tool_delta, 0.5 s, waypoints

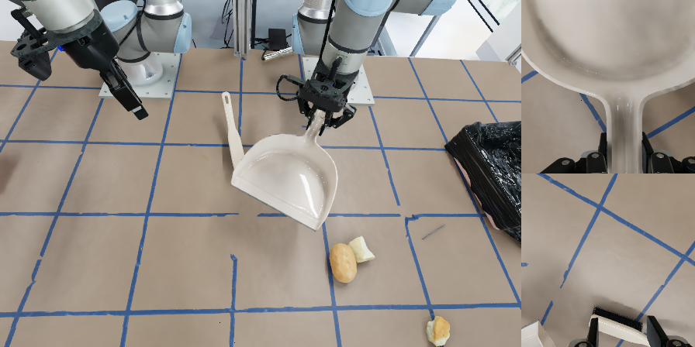R -222 406 376, 22 97 -5, -50 16 85, 45. L 164 495 416, -4 100 -8, -87 1 49, 30. Camera 705, 5 87 49, 100 -6 0

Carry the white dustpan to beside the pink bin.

R501500499500500500501 L373346493503498462470
